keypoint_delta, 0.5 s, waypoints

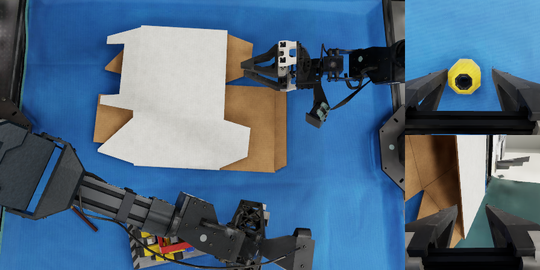R 113 689 282, -96 28 5, -28 -96 2, 34. L 123 759 -62, 34 94 -6, -19 0 -98, 53. Camera 789, 2 98 20, 100 -2 0

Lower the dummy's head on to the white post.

L502501506499501496501501505
